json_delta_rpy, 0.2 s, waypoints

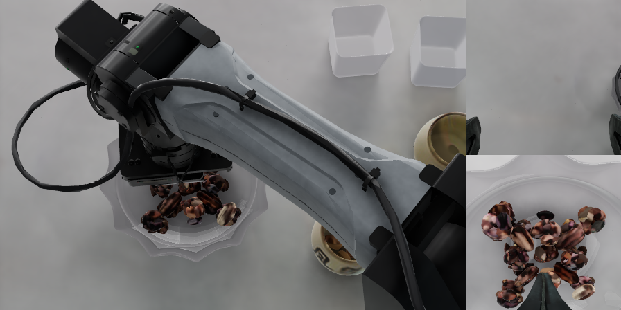R 287 67 68, -1 0 -100, 10 -99 0, 0. L 273 328 306, 46 1 -89, 1 -100 -1, 98. Camera 63 11 772, 32 0 -95, 1 -100 0

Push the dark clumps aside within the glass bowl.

{"right": {"position": {"x": -2.2, "y": -4.5, "z": -12.2}, "rotation": {"roll": -1.1, "pitch": 0.9, "yaw": 0.5}}}
